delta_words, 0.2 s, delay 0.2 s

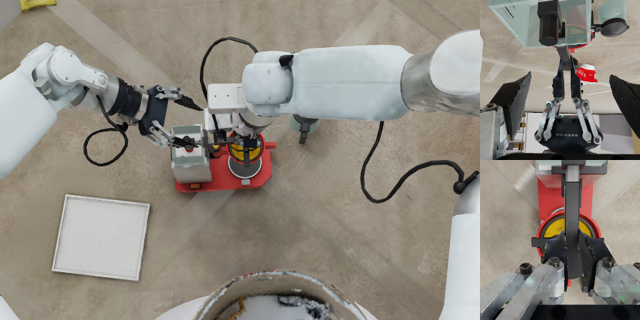R -7 1222 361, -20 98 -1, -7 0 100, 12. L -82 1175 371, 76 64 -11, 14 0 99, 69. Camera 1435, 0 97 25, 100 0 0

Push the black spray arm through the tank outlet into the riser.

R left 4 tipaway 0 close 12 L right 0 tipaway 0 open 1
